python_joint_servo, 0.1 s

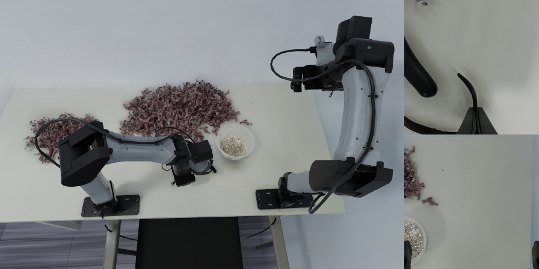R joints -13 76 98 -85 -7 -11, 270 -352 304, 47 1 -88, 0 -100 -1, 98. L joints -71 98 56 -49 0 4, 90 50 13, -1 2 -100, -96 -27 0, 3. Camera -179 -17 837, 48 -1 -88, -4 -100 -1
right.servo_j([-0.232, 1.327, 1.716, -1.478, -0.119, -0.192])
right.gripper.move(0.098)
left.servo_j([-1.238, 1.714, 0.979, -0.856, -0.001, 0.064])
left.gripper.move(0.003)

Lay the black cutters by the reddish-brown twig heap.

left.servo_j([-1.236, 1.722, 0.976, -0.836, 0.001, 0.066])
left.gripper.move(0.000)
